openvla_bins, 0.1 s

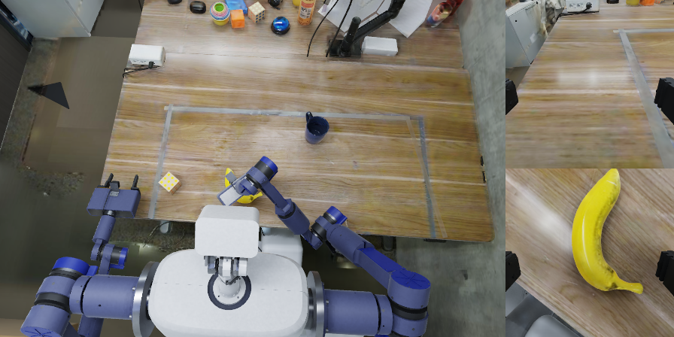R -59 66 1158, -17 6 98, 79 -59 17, 81. L -460 34 1189, 5 -77 63, 100 6 -1, 82. Camera 1247, 0 -30 -95

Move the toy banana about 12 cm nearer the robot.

129 128 129 128 128 128 255 128 128 128 128 128 128 255
